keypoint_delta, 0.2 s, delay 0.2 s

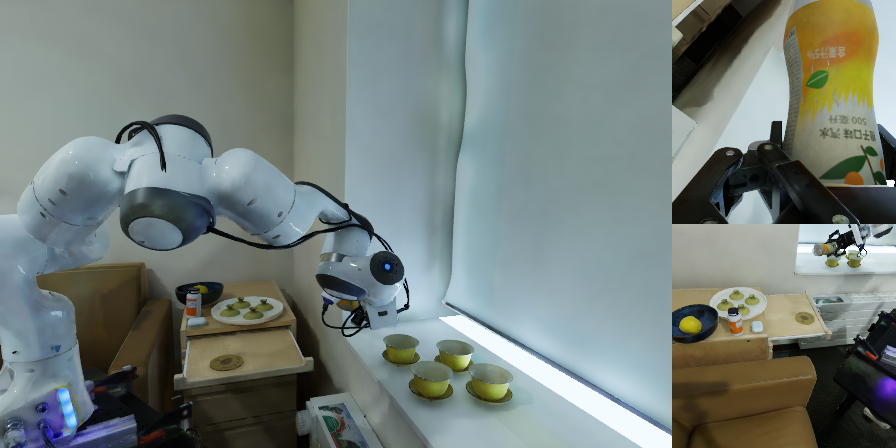R 77 367 1037, -6 54 84, 58 -66 47, 61. Camera 558, 0 13 99, 100 1 0

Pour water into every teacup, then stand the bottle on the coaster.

R505497509522462527473513487
